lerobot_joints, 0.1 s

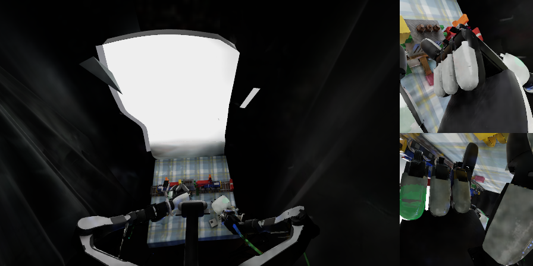R joints -50 -52 32 51 44 -120, 322 -136 22, -17 47 -87, -94 -35 -1, 41, tips 52 111 66, 60 45 72, 27 85 -6, 44 78 -15, 57 75 -29. L joints 40 -59 50 26 -28 129, 456 85 114, 65 3 -76, 5 -100 0, 21, tips 38 -96 71, 42 -52 77, 19 -77 4, 34 -75 -9, 48 -74 -22. Camera -47 -45 1183, 64 0 -77, -3 -100 -3
{"right_j1.pos": -50.4, "right_j2.pos": -51.9, "right_j3.pos": 32.3, "right_j4.pos": 51.5, "right_j5.pos": 44.1, "right_j6.pos": -120.1, "right_grip.pos": 44, "right_thumb_x.pos": 52.3, "right_thumb_y.pos": 111.3, "right_thumb_z.pos": 66.3, "right_index_x.pos": 60.4, "right_index_y.pos": 45.4, "right_index_z.pos": 72.3, "right_middle_x.pos": 27.3, "right_middle_y.pos": 84.9, "right_middle_z.pos": -5.9, "right_ring_x.pos": 44.1, "right_ring_y.pos": 78.3, "right_ring_z.pos": -15.1, "right_little_x.pos": 57.3, "right_little_y.pos": 75.4, "right_little_z.pos": -29.1, "left_j1.pos": 40.2, "left_j2.pos": -58.9, "left_j3.pos": 49.6, "left_j4.pos": 26.3, "left_j5.pos": -27.5, "left_j6.pos": 129.3, "left_grip.pos": 22, "left_thumb_x.pos": 38.0, "left_thumb_y.pos": -95.9, "left_thumb_z.pos": 71.2, "left_index_x.pos": 41.6, "left_index_y.pos": -52.1, "left_index_z.pos": 76.6, "left_middle_x.pos": 19.3, "left_middle_y.pos": -76.6, "left_middle_z.pos": 3.8, "left_ring_x.pos": 34.3, "left_ring_y.pos": -75.4, "left_ring_z.pos": -8.6, "left_little_x.pos": 48.1, "left_little_y.pos": -74.3, "left_little_z.pos": -22.3}

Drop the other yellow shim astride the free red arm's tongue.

{"right_j1.pos": -51.7, "right_j2.pos": -53.7, "right_j3.pos": 33.5, "right_j4.pos": 50.8, "right_j5.pos": 45.1, "right_j6.pos": -119.5, "right_grip.pos": 39, "right_thumb_x.pos": 52.3, "right_thumb_y.pos": 111.8, "right_thumb_z.pos": 66.4, "right_index_x.pos": 60.4, "right_index_y.pos": 44.8, "right_index_z.pos": 72.4, "right_middle_x.pos": 27.3, "right_middle_y.pos": 84.9, "right_middle_z.pos": -6.0, "right_ring_x.pos": 44.1, "right_ring_y.pos": 78.3, "right_ring_z.pos": -15.1, "right_little_x.pos": 57.2, "right_little_y.pos": 75.4, "right_little_z.pos": -29.1, "left_j1.pos": 40.2, "left_j2.pos": -58.9, "left_j3.pos": 49.6, "left_j4.pos": 26.3, "left_j5.pos": -27.5, "left_j6.pos": 129.3, "left_grip.pos": 29, "left_thumb_x.pos": 38.1, "left_thumb_y.pos": -95.4, "left_thumb_z.pos": 71.0, "left_index_x.pos": 41.6, "left_index_y.pos": -52.3, "left_index_z.pos": 76.5, "left_middle_x.pos": 19.3, "left_middle_y.pos": -76.6, "left_middle_z.pos": 3.7, "left_ring_x.pos": 34.3, "left_ring_y.pos": -75.4, "left_ring_z.pos": -8.7, "left_little_x.pos": 48.1, "left_little_y.pos": -74.3, "left_little_z.pos": -22.3}
